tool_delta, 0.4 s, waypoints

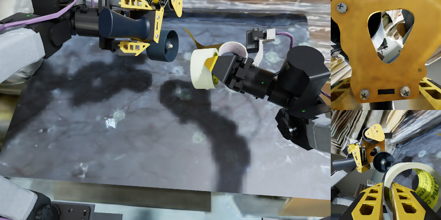R 78 463 312, -84 13 54, 35 87 34, 11. L -60 386 353, 99 12 -4, 11 -67 73, 60. Camera 663, -5 92 40, 100 5 0

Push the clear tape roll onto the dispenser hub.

R526468524530523514489 L500500500500500500461
